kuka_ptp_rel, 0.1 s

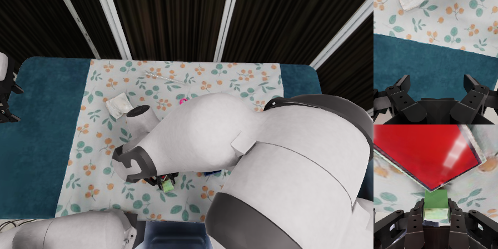R joints 44 21 9 -137 14 127 -29, 171 70 31, -49 -24 -84, 44 -90 0, 32. L joints 15 -22 22 -144 10 123 61, 333 509 275, 0 0 -100, -97 -24 0, 85. Camera 88 7 851, 36 1 -93, 7 -100 2

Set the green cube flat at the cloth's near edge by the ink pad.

R: PTP_REL {A1 -0.01, A2 -2.61, A3 0.23, A4 -0.28, A5 0.89, A6 -1.92, A7 1.21}
R: GRIP(0.0)
